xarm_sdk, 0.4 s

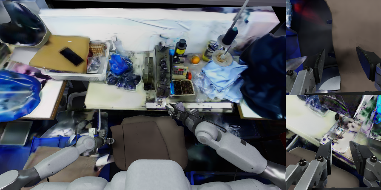R 461 -113 201, 68 43 -59, 54 -84 0, 30. L 306 254 -101, 24 -30 -92, 4 -95 32, 48. Camera 55 37 1089, 47 0 -88, 3 -100 1
right.set_servo_cartesian([461.5, -113.3, 201.1, -179.8, -53.9, 32.2])
right.set_gripper_position(250)
left.set_servo_cartesian([306.4, 254.4, -100.7, 161.1, -12.3, 6.8])
left.set_gripper_position(406)

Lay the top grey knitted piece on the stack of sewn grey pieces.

right.set_servo_cartesian([461.5, -113.4, 201.1, -179.8, -53.8, 32.3])
right.set_gripper_position(253)
left.set_servo_cartesian([304.4, 260.0, -101.1, 158.7, -11.7, 8.7])
left.set_gripper_position(426)
